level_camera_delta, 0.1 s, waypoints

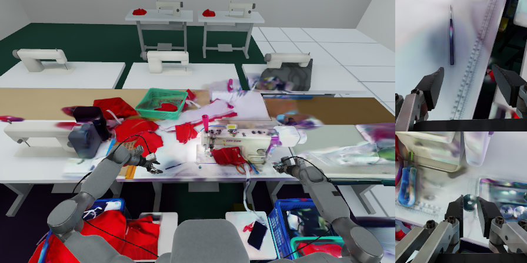R 527 1049 704, -18 75 64, 96 0 28, 19. L -206 1032 671, 56 79 24, 39 0 -92, 60. Camera 1108, 2 72 69, 100 -2 0

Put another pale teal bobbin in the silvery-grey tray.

R543501500500508500493 L499501500501500500501
